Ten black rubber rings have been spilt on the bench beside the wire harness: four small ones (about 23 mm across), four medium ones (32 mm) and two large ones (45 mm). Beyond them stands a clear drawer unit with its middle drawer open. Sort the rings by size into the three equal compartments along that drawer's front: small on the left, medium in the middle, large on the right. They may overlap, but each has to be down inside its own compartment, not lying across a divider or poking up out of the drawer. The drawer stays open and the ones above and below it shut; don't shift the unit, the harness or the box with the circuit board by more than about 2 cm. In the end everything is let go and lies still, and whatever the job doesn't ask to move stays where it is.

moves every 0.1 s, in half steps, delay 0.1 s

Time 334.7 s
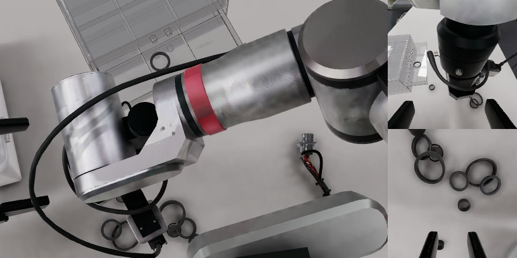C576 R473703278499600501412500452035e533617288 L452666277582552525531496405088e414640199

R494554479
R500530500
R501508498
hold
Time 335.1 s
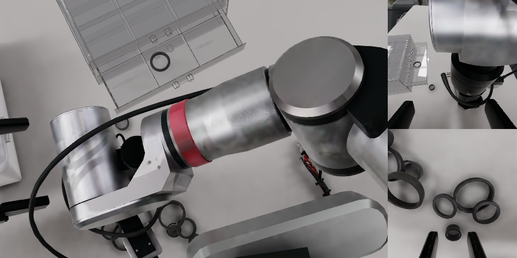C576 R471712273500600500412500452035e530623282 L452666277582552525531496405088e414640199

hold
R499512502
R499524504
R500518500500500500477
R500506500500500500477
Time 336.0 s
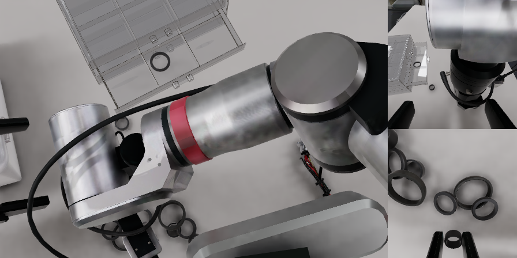C576 R471708274500600500412500452022e531621284 L452666277582552525531496405088e414640199

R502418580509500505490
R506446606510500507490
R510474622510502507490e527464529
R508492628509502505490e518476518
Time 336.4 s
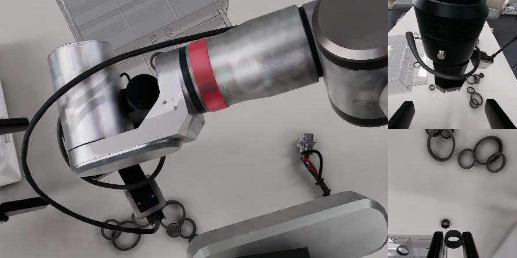C576 R472694291496600506413500451022e535612291 L452666277582552525531496405088e414640199

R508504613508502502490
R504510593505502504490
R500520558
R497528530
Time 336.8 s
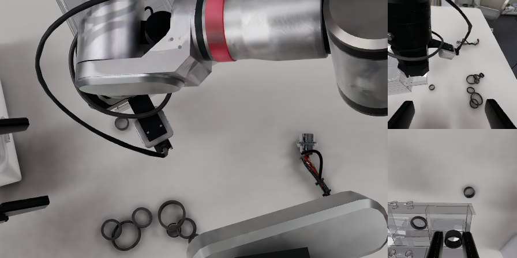C576 R474695313494599511413500451022e537610293 L452666277582552525531496405088e414640199

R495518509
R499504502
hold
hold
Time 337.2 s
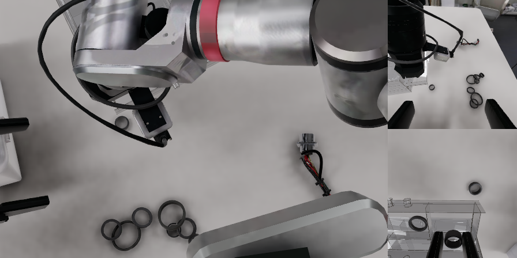C576 R473698315494599511412500452022e534612290 L452666277582552525531496405088e414640199

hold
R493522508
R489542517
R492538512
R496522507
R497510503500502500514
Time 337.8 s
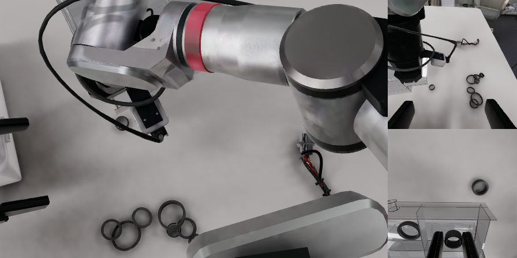C576 R471704318494599511413500451022e529616286 L452666277582552525531496405088e414640199

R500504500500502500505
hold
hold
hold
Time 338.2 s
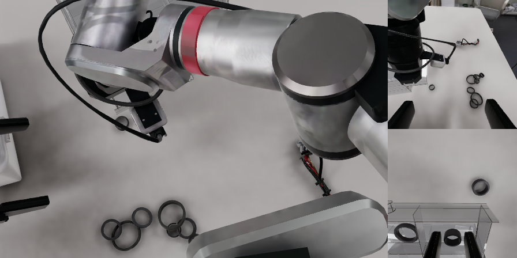C576 R471705318494599511412500452027e529616285 L452666277582552525531496405088e414640199

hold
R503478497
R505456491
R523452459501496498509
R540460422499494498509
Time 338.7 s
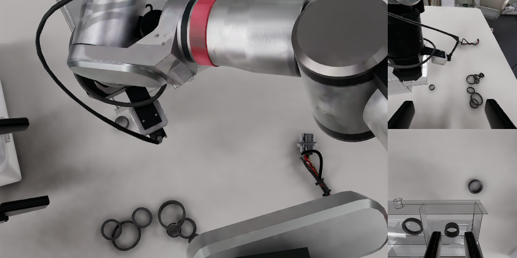C576 R472699315494599510412499453029e533613289 L452666277582552525531496405088e414640199

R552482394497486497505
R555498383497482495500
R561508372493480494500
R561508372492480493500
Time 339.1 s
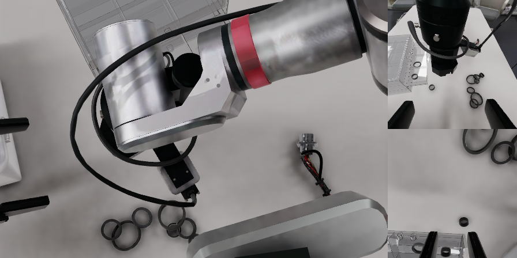C576 R481696296495600508416500446035e544610296 L452666277582552525531496405088e414640199

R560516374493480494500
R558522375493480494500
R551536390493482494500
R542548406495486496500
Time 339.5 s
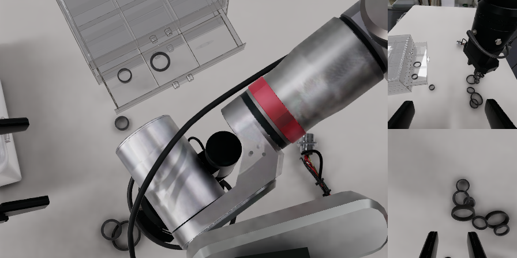C576 R495700266499600501425500434035e547614295 L452666277582552525531496405088e414640199

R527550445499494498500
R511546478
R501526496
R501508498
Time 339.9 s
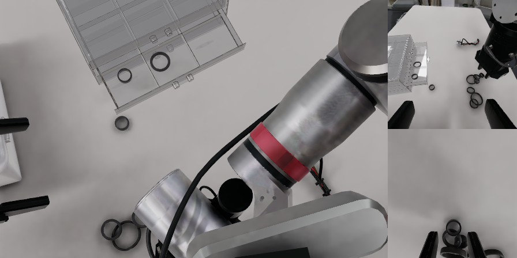C576 R499709256500600500428500431035e546621292 L452666277582552525531496405088e414640199

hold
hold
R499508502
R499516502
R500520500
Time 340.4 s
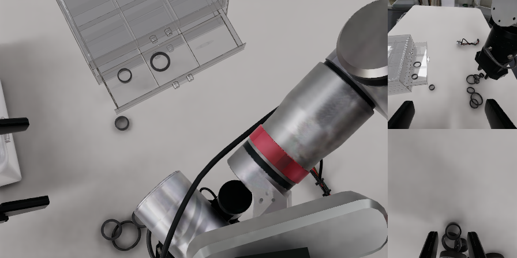C576 R499711256500600500428500431035e546622291 L452666277582552525531496405088e414640199

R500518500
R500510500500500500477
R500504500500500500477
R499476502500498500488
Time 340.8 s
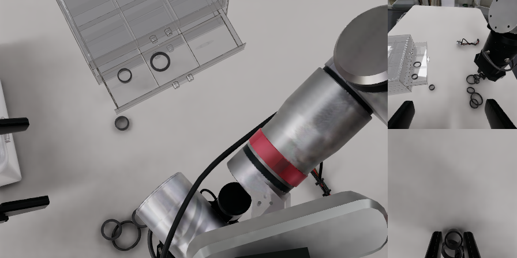C576 R499713256500600500427500431024e546623291 L452666277582552525531496405088e414640199

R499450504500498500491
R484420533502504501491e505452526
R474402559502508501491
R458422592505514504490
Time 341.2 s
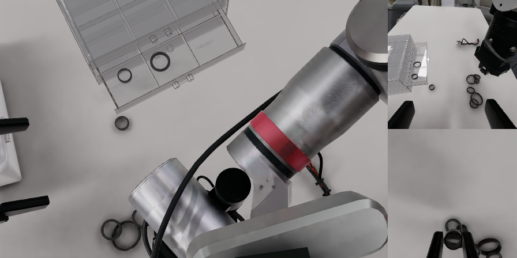C576 R498701259501600499426500432022e547617294 L452666277582552525531496405088e414640199

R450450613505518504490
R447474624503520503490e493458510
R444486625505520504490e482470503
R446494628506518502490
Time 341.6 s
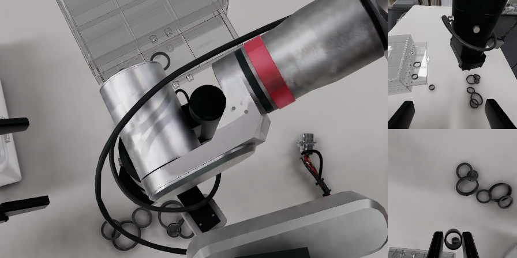C576 R488692283499600502418500442022e546608297 L452666277582552525531496405088e414640199

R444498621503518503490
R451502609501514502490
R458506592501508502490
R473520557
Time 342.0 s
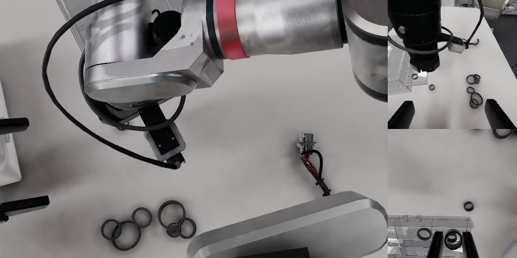C576 R477693307498600504413500451022e539608295 L452666277582552525531496405088e414640199

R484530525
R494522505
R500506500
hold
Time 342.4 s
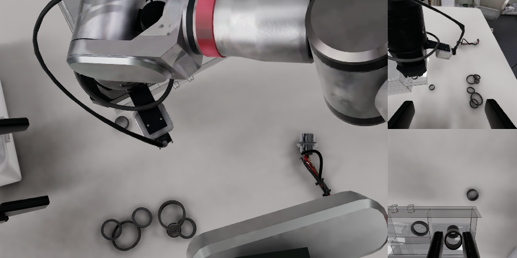C576 R474697313497600505412500452022e534611291 L452666277582552525531496405088e414640199

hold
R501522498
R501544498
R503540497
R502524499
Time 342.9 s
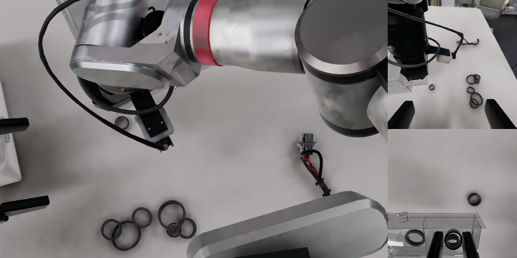C576 R474702312497600504412499452022e532613289 L452666277582552525531496405088e414640199

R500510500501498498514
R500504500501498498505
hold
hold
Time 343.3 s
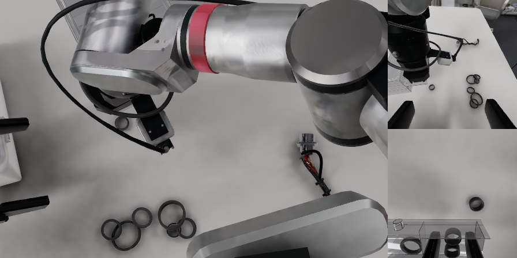C576 R474704312497600504412500452028e531615288 L452666277582552525531496405088e414640199

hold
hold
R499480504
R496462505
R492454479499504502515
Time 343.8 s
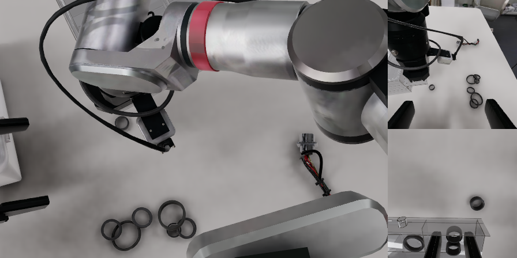C576 R475702313498600504413501451027e532614288 L452666277582552525531496405088e414640199

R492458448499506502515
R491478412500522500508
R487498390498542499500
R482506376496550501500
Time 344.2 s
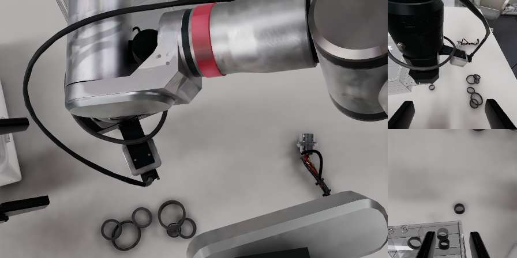C576 R473696299498600504406500466041e534610291 L452666277582552525531496405088e414640199

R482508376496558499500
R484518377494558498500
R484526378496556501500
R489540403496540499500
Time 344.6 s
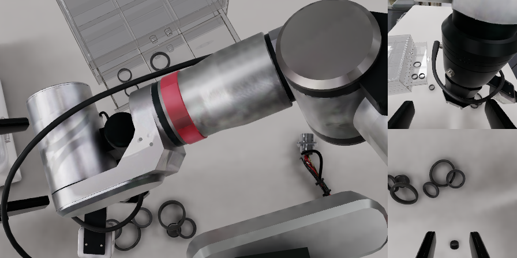C576 R469699273500600502401500511041e528614286 L452666277582552525531496405088e414640199

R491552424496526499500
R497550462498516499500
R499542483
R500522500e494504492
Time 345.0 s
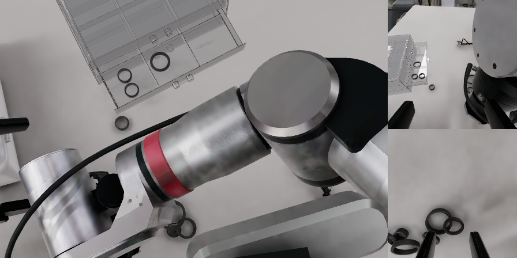C576 R468708260501600500404501528041e524621279 L452666277582552525531496405088e414640199

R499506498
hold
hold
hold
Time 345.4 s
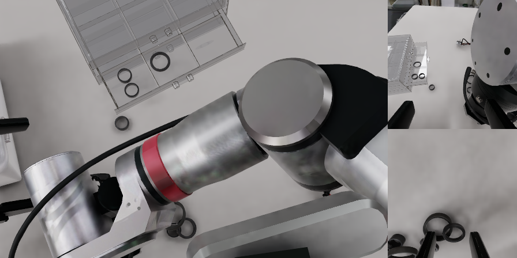C576 R468710260501600500404501528041e523622277 L452666277582552525531496405088e414640199

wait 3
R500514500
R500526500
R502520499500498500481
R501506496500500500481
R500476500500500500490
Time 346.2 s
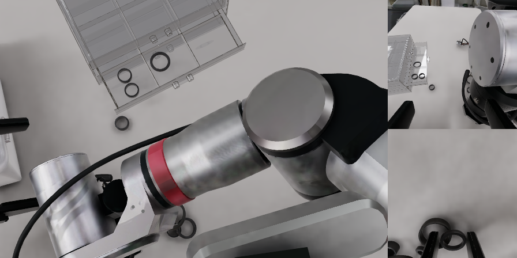C576 R467713260500600500404500528032e525624277 L452666277582552525531496405088e414640199

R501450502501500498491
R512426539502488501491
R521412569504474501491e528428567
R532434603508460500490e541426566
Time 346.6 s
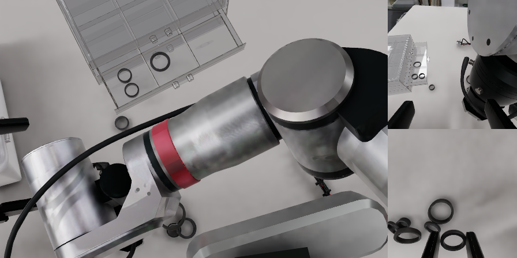C576 R469702265500600500402500522031e528619283 L452666277582552525531496405088e414640199

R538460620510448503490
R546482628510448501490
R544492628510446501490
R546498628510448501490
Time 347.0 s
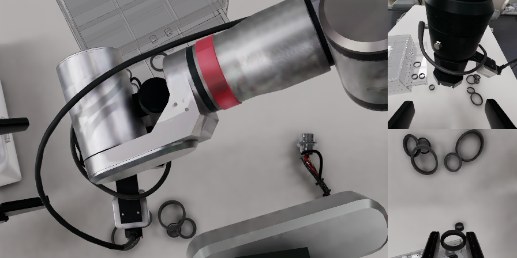C576 R477694290497600506402499482031e538608294 L452666277582552525531496405088e414640199

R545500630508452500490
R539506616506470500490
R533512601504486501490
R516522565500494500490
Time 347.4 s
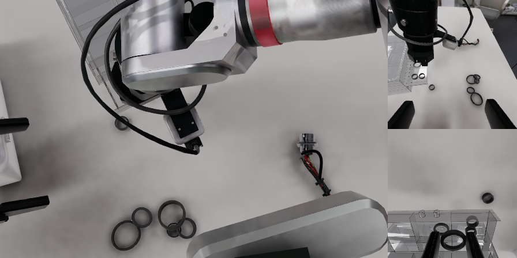C576 R485695315494599511412500453031e546606298 L452666277582552525531496405088e414640199

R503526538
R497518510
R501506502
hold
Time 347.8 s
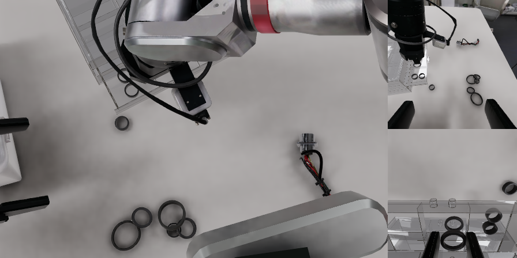C576 R486698323494599511412500452031e545609297 L452666277582552525531496405088e414640199

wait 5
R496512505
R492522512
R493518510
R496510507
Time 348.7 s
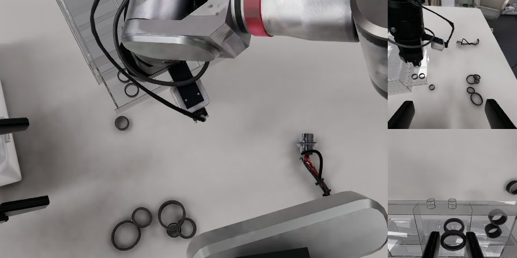C576 R485701324494599511412500452031e543610295 L452666277582552525531496405088e414640199

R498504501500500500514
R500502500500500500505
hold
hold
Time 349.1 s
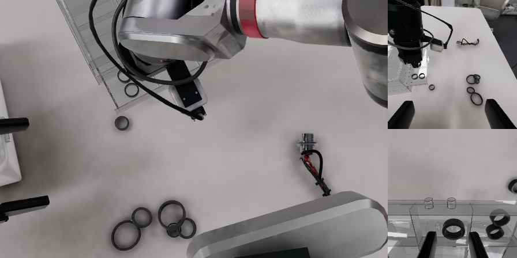C576 R485702325494599511412500452037e542611295 L452666277582552525531496405088e414640199

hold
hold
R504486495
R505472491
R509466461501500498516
